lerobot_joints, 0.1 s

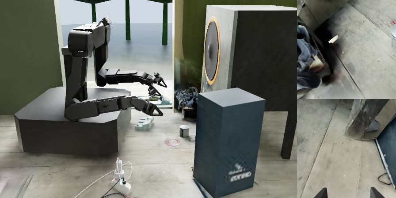R joints 4 15 7 -105 1 11 35, 429 -202 263, 87 15 -47, 32 -90 30, 38. L joints -6 -19 -5 105 -1 -13 -35, 418 229 257, 85 -13 -50, -34 -88 -33, 99. Camera 524 -1703 899, -10 93 -34, 99 11 0
{"right_j1.pos": 4.4, "right_j2.pos": 15.2, "right_j3.pos": 7.0, "right_j4.pos": -104.6, "right_j5.pos": 1.5, "right_j6.pos": 10.7, "right_j7.pos": 34.5, "right_grip.pos": 38, "left_j1.pos": -5.8, "left_j2.pos": -18.5, "left_j3.pos": -5.1, "left_j4.pos": 105.0, "left_j5.pos": -0.6, "left_j6.pos": -12.9, "left_j7.pos": -35.0, "left_grip.pos": 99}

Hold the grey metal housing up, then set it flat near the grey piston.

{"right_j1.pos": 2.8, "right_j2.pos": 17.6, "right_j3.pos": 9.2, "right_j4.pos": -102.2, "right_j5.pos": -1.2, "right_j6.pos": 15.9, "right_j7.pos": 36.0, "right_grip.pos": 33, "left_j1.pos": -7.1, "left_j2.pos": -23.5, "left_j3.pos": -6.3, "left_j4.pos": 106.2, "left_j5.pos": 2.6, "left_j6.pos": -18.9, "left_j7.pos": -36.3, "left_grip.pos": 99}
